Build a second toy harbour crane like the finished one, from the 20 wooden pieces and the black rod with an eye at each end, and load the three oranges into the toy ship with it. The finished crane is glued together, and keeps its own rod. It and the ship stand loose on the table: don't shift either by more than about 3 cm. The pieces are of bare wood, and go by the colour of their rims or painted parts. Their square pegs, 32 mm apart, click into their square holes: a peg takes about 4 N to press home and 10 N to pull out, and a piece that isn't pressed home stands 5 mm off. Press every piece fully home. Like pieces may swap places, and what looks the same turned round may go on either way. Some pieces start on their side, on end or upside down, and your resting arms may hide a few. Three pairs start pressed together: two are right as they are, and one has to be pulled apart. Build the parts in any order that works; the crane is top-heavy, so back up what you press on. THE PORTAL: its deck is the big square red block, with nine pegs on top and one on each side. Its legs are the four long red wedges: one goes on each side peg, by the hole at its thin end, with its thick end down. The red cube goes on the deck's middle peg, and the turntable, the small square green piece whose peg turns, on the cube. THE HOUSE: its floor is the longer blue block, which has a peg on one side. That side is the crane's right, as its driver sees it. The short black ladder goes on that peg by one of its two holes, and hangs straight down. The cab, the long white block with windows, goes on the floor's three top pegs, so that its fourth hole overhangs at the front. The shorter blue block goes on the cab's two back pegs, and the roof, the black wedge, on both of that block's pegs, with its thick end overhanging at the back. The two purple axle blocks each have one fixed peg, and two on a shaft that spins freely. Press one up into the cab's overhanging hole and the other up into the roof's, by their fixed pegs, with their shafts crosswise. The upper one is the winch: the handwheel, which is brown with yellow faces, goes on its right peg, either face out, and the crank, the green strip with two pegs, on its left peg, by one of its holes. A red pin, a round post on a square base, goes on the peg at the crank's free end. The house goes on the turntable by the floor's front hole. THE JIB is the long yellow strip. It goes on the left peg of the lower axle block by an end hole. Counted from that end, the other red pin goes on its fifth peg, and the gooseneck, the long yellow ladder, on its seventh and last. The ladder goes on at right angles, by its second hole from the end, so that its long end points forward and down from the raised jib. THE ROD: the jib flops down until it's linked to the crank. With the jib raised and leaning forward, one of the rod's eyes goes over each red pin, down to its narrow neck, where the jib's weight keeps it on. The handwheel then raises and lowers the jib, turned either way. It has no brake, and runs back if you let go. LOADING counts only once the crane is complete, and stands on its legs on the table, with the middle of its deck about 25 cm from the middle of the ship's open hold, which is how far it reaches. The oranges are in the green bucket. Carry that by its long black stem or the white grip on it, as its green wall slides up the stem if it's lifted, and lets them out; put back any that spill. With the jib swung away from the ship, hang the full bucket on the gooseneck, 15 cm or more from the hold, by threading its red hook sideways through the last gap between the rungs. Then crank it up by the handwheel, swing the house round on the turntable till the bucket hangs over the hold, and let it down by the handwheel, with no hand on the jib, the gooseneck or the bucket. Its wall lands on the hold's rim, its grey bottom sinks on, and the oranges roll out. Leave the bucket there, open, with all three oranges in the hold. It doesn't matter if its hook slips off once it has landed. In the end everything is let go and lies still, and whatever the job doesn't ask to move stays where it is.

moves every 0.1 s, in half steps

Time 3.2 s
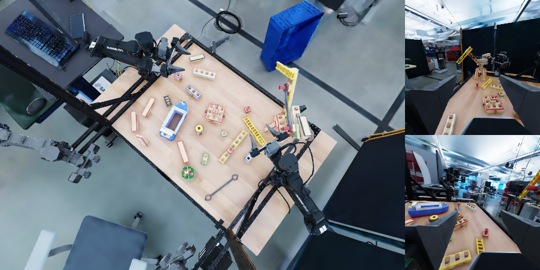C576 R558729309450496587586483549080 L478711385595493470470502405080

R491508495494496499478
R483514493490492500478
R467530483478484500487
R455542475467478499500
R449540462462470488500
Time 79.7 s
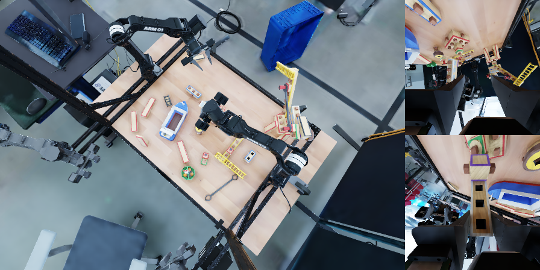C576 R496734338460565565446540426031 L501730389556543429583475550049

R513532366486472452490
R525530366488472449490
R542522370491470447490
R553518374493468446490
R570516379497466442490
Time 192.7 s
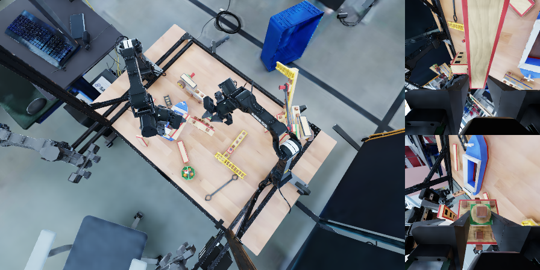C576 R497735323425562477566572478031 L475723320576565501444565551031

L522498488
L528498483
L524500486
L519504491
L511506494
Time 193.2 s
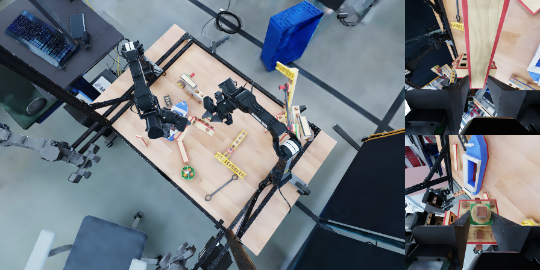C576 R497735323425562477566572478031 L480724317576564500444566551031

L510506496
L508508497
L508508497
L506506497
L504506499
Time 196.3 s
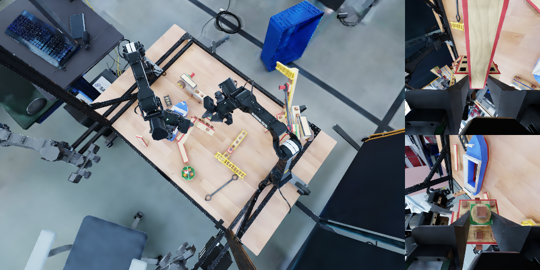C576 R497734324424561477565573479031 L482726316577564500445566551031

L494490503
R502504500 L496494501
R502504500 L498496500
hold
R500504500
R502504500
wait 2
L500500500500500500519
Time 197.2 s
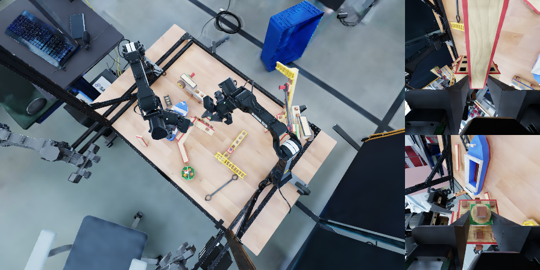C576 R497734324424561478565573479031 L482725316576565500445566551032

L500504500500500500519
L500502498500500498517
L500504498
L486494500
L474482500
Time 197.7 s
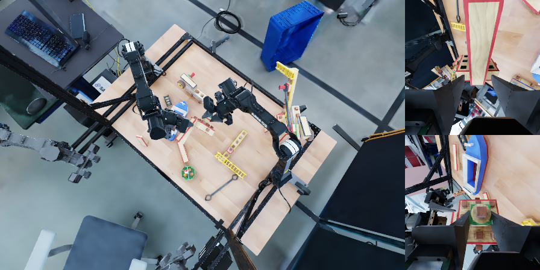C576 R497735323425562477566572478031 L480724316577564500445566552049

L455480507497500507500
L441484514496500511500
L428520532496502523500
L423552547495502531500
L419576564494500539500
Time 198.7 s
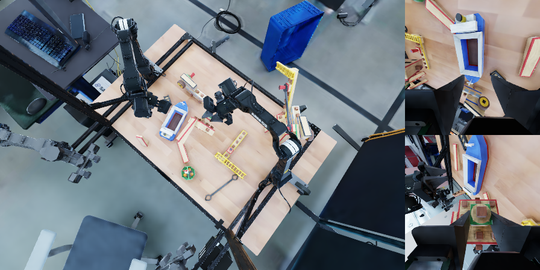C576 R497735323425562477566572479031 L443748344536593496417533544049

L420580584500492538500
L420578584502492538500
L424574581504492536500
L428570581503490534500
L447550561502492526500
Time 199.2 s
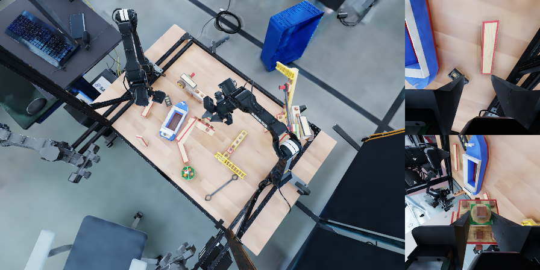C576 R497735323425562477566572479031 L424765365506600500407506537049

L464534542503494518500
L484516517501498508500
L495506505
hold
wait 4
L498512500
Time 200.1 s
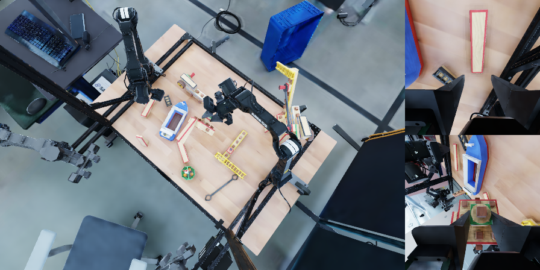C576 R497735323425562477566572479031 L421768368501600500407501536049

L498524498
L498542498
L497552496
L500552498
L500544500
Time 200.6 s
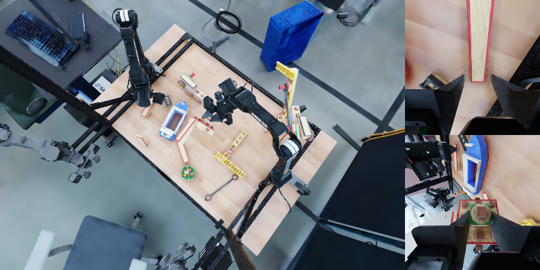C576 R497735323425562477566572479031 L421779368501600500407501536049

L500530500
L500518500
L500508500
L500504502
hold
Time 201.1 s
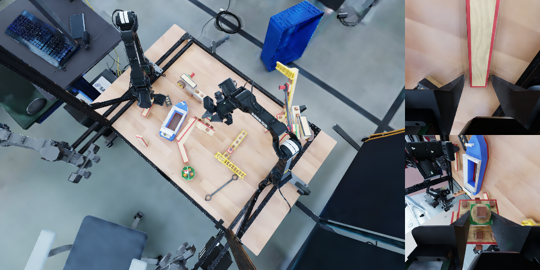C576 R497735323425562477566572479031 L421782368501600500407501536049

hold
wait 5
R492502499509494505490 L500500500498500500460
R486504502518490509490 L498500500498500500460
R469508499535478519490 L500500500500500500463
R459510498547470525490 L500500500500500500470
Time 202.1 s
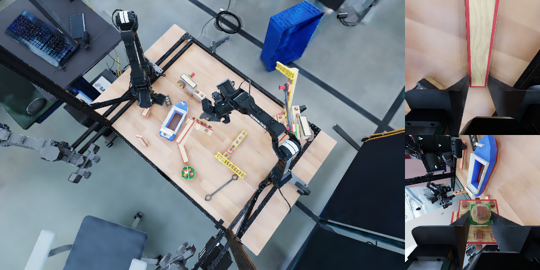C576 R493736324422559479560580498031 L421782368501600500407501536031

R452508494555466530490 L500496498500500500470
R452506494560466531490 L500494500500500500470
R454504489562466531490 L501478496498502500490
R455502487562466533490 L503464491496506501490
R459500482562468533490 L511458468484522499490
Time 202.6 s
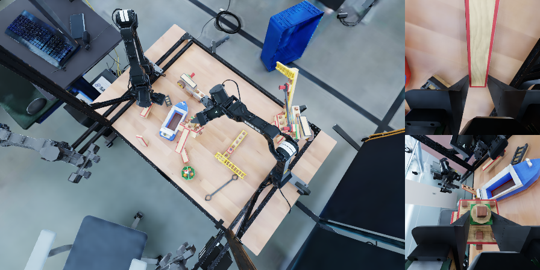C576 R481737321413546482530578555031 L421777366501600498408502539031

R460498478562468533490 L516458449475536496490
R461496474562470533490 L530460424464554488490
R463494472562470533490 L539462413459564482490
R467494469562472533490 L548456411457568473490
R471492468564474534490 L551450415458566464490
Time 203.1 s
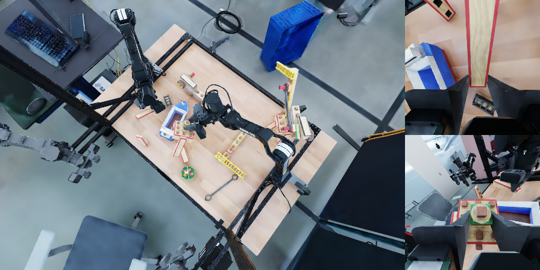C576 R472736315407531479493540591031 L431767347505594465440531574031

R474490464563476536490 L554444422461560458490
R477486459563476536490 L559438428464558451490
R481486457563478536490 L561430437469556444490
R483484456565480538490 L562426445470552440490
R489486455561484537490 L561422454473546435490
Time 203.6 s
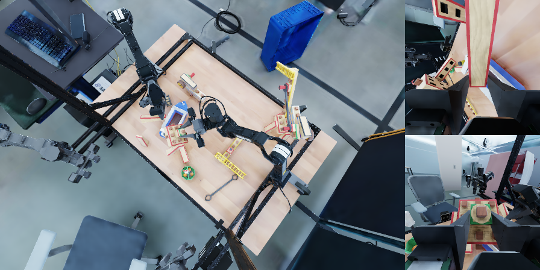C576 R467732304405514473471480594031 L446751330518574435501566575031

R493484455556486535490 L562418460477542431490
R496488464543488527490 L558418468483536430490
R498490476530492520490 L555420475485532430490
R498496490514496510490 L538440484489522447490
L527458494494514462490
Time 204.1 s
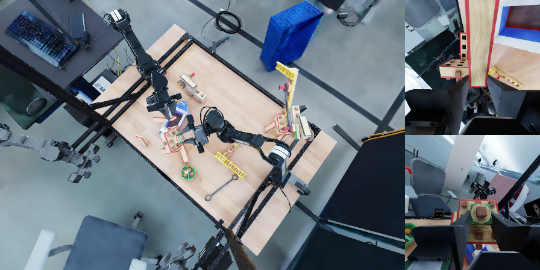C576 R466730298405505468470450581031 L459734324531551420555559559031

L510478498497506484490
L502492500
hold
hold
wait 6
L497498492
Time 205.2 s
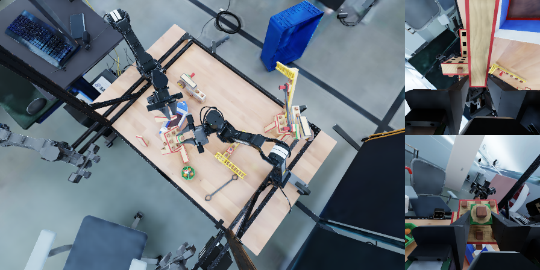C576 R466730298405505468470451582031 L459732323531549419559557557031

L494494487
L490488477
L487482470
L484484466
L484484464500502500490
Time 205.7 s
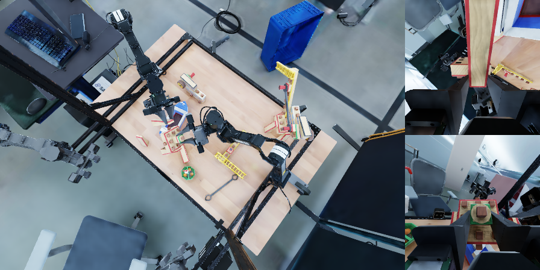C576 R466730298405505468470451582031 L456729317531549418559557557031

L490490473
L495494481
L500500488
L501502492
L503502493
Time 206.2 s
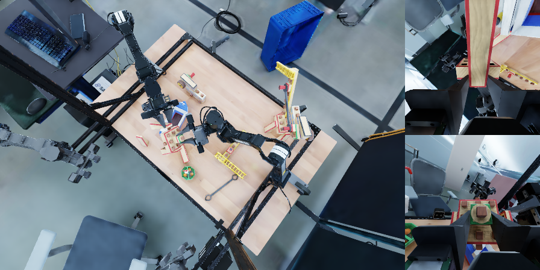C576 R466730298405505468470451582031 L455729313531549418559557557032

L505504491
L505502491
L505504491
L503502493
L503500493
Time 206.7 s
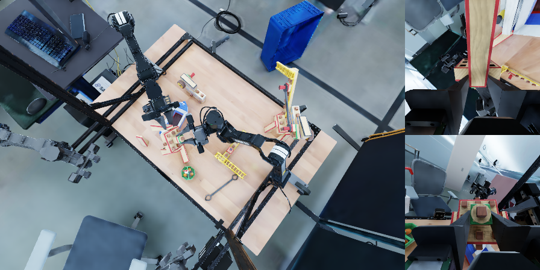C576 R466730298406505467469451581031 L456730311530549418560557557032

hold
hold
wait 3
L502500498
L501506494498498498490
L501508492
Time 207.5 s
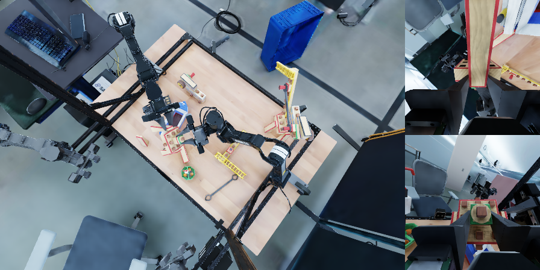C576 R466730297406505467469451581031 L456731310531548418560557556032

L502510489498498498490
L502510489
L501508492
R501496504 L501506496
R499496506 L502504498
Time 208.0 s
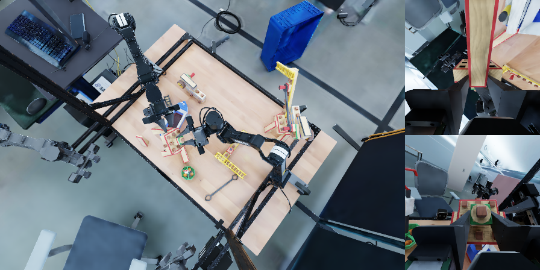C576 R466731296406505465467452581031 L456732308532547418559557556031

R499496506
R499496506
R499496506
R499496506
R499496506
R499496506
R499496506
R499496506 L500498502
R499496506 L499496504
R499496506 L498490511502502502490
R501496504 L498486514505504503490
L500486514503504504490
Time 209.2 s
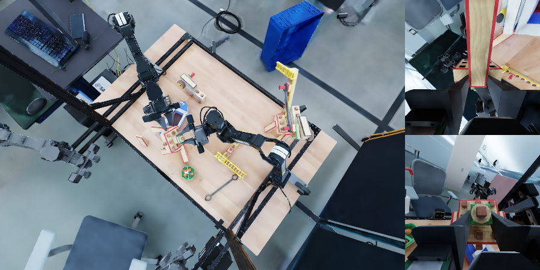C576 R466730298405505468470450581031 L456730310530550419559557557031

L498490511
R499504496 L497496505
R499502496
R499504494
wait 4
L500500498500500500519
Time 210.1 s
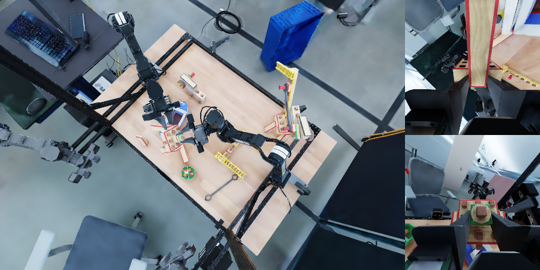C576 R466729299405504469471450582031 L456730311529550418559557557032

L499502496500500500519
L499500496500500498517
R501496504 L500506498500498498500
R501494506 L496498511
R500496502 L490490524
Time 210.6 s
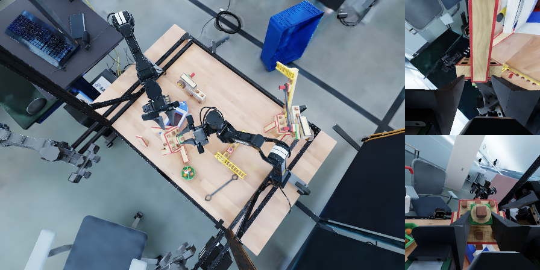C576 R466730298406505468469451582031 L456728312531548418560557556049

R500496502 L486482537
L483480545
R504496501500504498490 L485484535
R510496500497506494490 L489492520503500504500
R529488503494514489490 L490504500503496518500
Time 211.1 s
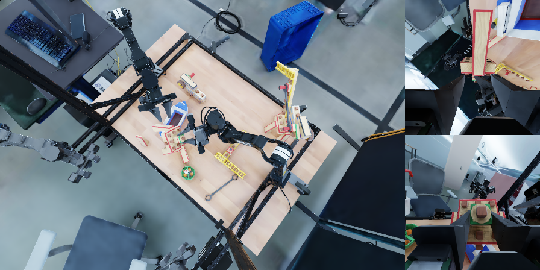C576 R468729298405507471471453583031 L453724319530549419558558557049

R545486503491520481490 L488510486505490532500
R543490503493518483490 L479520473508480551500
R537496502494514487490 L472526464513472565500
R520498499497508494490 L464530463517464570500
R508500499 L460532466521462569500
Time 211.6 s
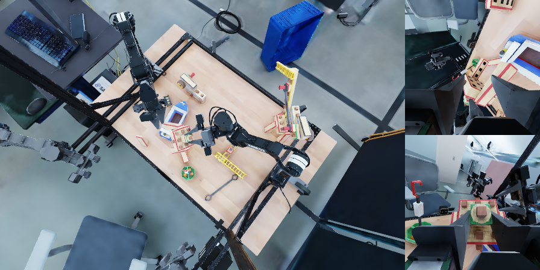C576 R476727298403516482477459588031 L446729312519569430511569571049

R500502500 L459532470525458565500
L457534473526452561500
L451534475529448556500
L450534482533446551500
L449534486534442545500
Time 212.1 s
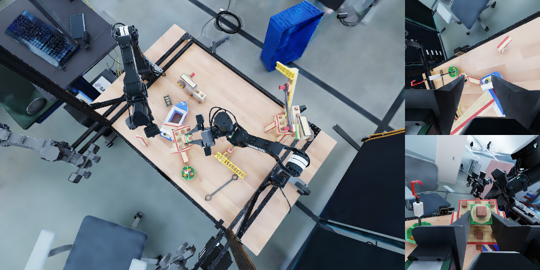C576 R476727298403516482477459588031 L434737306506589455449542575049

L447534488535438539500
L444534495538434532500
L443534499541434528500
L446532503540436520500
L448530504536436512500
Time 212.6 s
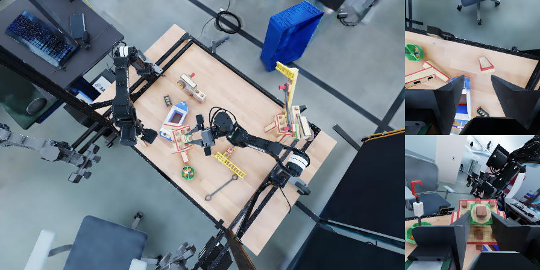C576 R476727298403516482477459588031 L420745305501599488409506541049

L462522506527452506500
L475516506521468503500
L490508504510486500500
L496504501504494499500
hold
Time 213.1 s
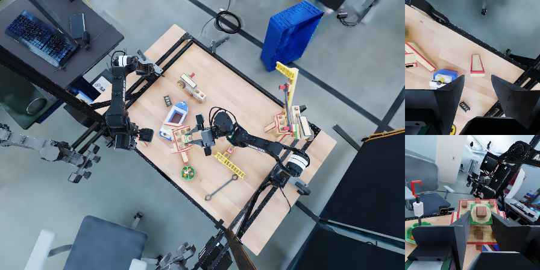C576 R476727298403516482477459588031 L416747306501600500402501522049

hold
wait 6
L498510500
L500522498
L500540498
L500554498500502500500
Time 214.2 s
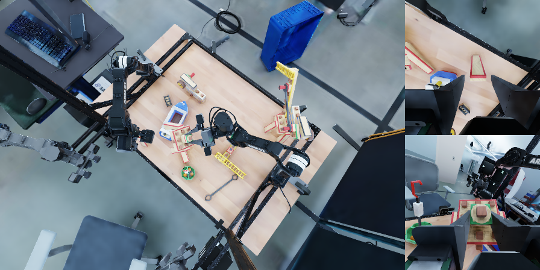C576 R476727298403516482477459588031 L415753306501600500402501522049

L500552500
L500544500
L500530500
L500520500
L500508500
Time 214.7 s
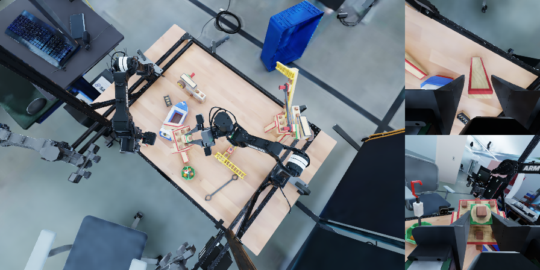C576 R476727298403516482477459588031 L416761306501600500403501523049

hold
hold
hold
R507494493497500496490 L500500500500500500460
R514490486494500491490 L500500500500500500460
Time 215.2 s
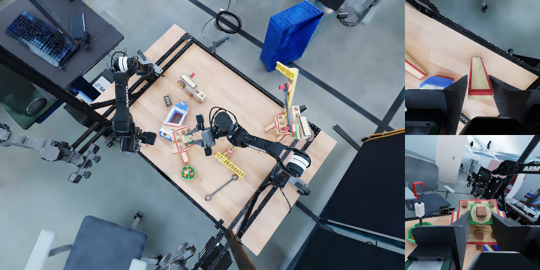C576 R476726297403517482476461589031 L416762306501600500403501523034

R531486469491502483490 L500500500500500500464
R543486454488504478490 L500500500500500500470
R556498446486506474490 L500496500500500500470
R560512446485506472490 L500492500500500500470
R563530451488504474490 L506474497498502500490
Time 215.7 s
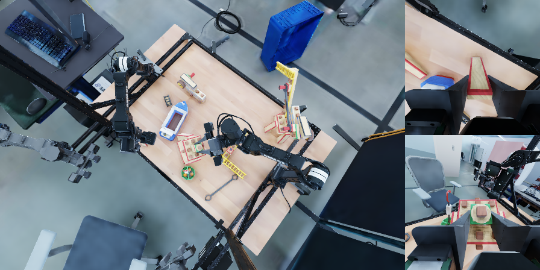C576 R489725285408534483473475593031 L416760306501600500403501523031

R561540454490504475490 L511456494496504499490
R556548459493504479490 L540440483489514498490
R552550461493502479490 L566432471483522497490
R540538473493502485490 L598430468478530491490
R528526483496502488490 L615428469476536488490
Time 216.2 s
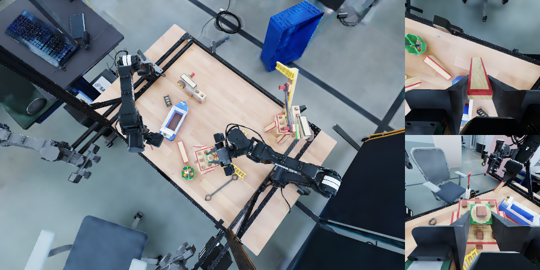C576 R501735276414548482472485595031 L431746300503599487408508538031

R513512492 L627438483481538483490
R504506497 L631444497485538480490
L629468522495538479490
L626484538501540480490
L617514562514540486490
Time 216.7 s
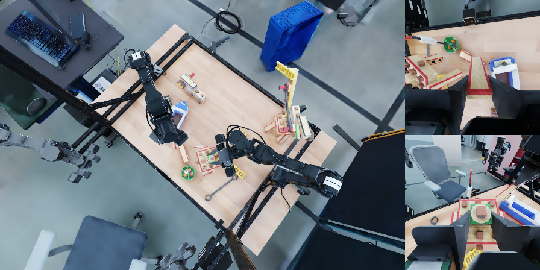C576 R502736275415549482472486595031 L464737304511597479429523566031

L607534576521538491490
L590554591526538500490
L579562599527538506490
L559566592524534508490
L546566582520530511490
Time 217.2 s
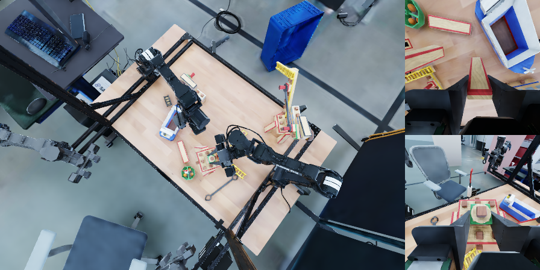C576 R502736275415549482472486595031 L484751327504600496453506588031

L524548551511520508490
L513534528505510505490
L503516508
L502504502
L500498498
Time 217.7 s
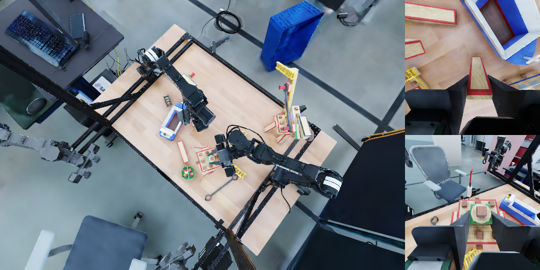C576 R502736275415549482472486595031 L487757333500600499458501591031

hold
hold
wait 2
L500506500
L500510498
L500518498
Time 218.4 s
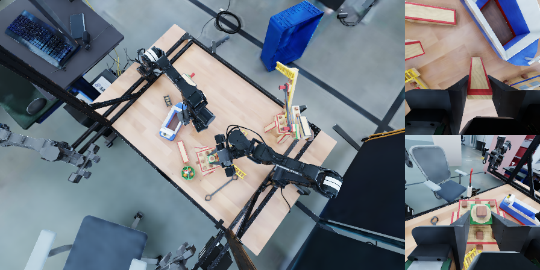C576 R502736275415549482472486595031 L486758332500600499459501591031

L500522498
L500518500
L500512500
L500504500
hold
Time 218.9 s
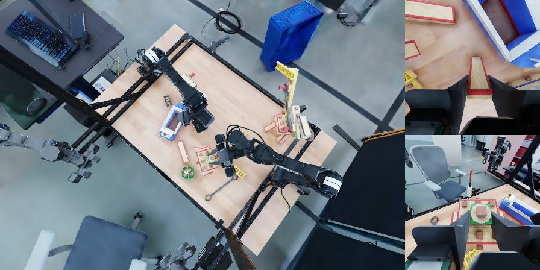C576 R502736275415549482472486595031 L486761332500600499459501591031

hold
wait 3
L500500500500502500519
L500500500500502500519
L500500500500500500517
hold
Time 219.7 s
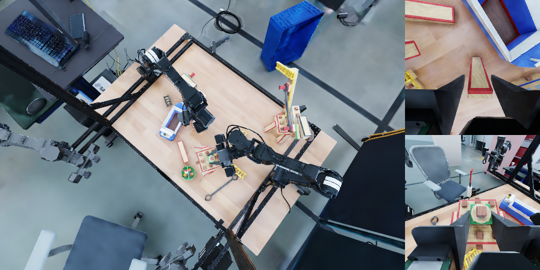C576 R502736275415549482472486595031 L486761332500600499459501591049

hold
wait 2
L500496500
L500492500
L498474500
L498456500
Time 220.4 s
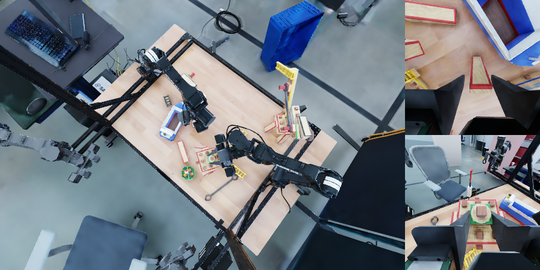C576 R502736275415549482472486595031 L487758332500600499459501591049

L496444501503500495500
L494438501505500491500
L485448496509500478500
L479458493513500468500
L479476493515500469500
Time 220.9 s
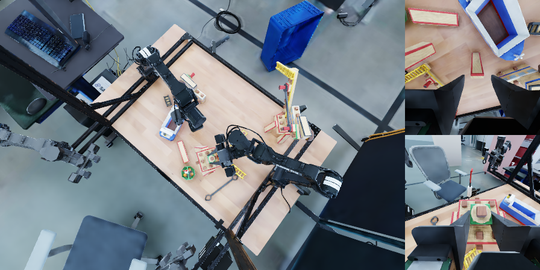C576 R502736275415549482472486595031 L483745331516598506460501592049

L485484494510498476500
L494494499504498489500
hold
hold
hold
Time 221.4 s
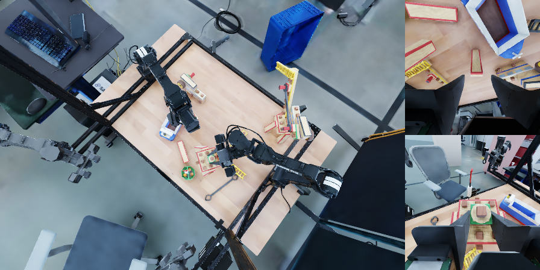C576 R502736275415549482472486595031 L482744330524597510459501591049

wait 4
L504512501
L506522501
L511538502
L515550504
L513550504
